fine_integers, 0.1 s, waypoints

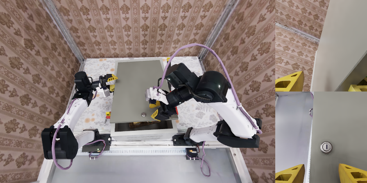R 66 -47 376, -17 67 -72, 98 8 -16, 41. L 281 144 284, 25 -97 -4, -47 -8 -88, 43. Camera -108 3 845, 50 3 -87, 0 -100 -3
6627,-4706,37647,-17118,-17326,-5067,4077,28117,14391,28353,7821,-20059,20473,4264

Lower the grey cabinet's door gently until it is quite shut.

6571,-4816,37411,-17262,-17263,-4967,3981,28119,14387,28305,7788,-20084,20519,4287
